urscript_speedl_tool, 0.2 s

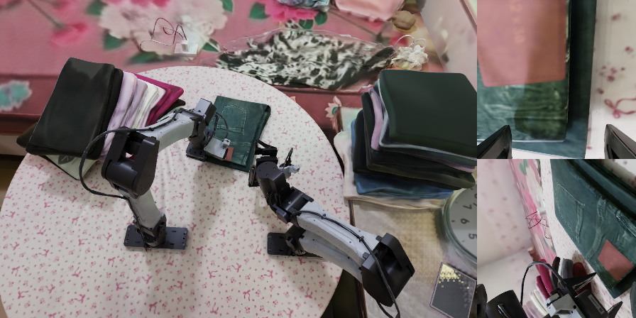R 63 789 432, -24 36 90, -12 91 -40, 98. L -119 895 509, 6 98 17, -29 18 -94, 65. Camera 944, 1 88 47, 100 -1 0

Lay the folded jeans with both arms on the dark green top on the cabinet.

speedl(in_tool([0.003, 0.011, 0.000, -0.01, -0.03, -0.01]), a=5) # right
rq_move(0) # right
speedl(in_tool([0.001, 0.006, 0.023, 0.00, 0.00, 0.00]), a=5) # left
rq_move(95) # left
